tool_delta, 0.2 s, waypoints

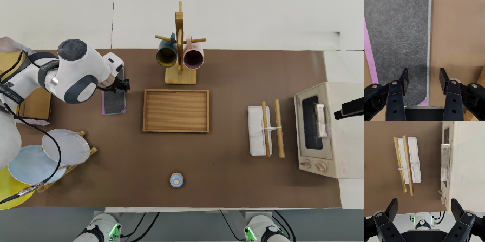R 452 401 51, 1 99 -16, 100 -3 -8, 87. L -301 714 226, -4 100 -1, 100 4 9, 50. Camera 757, -1 99 11, 100 1 0

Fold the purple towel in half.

L507507523496500500500
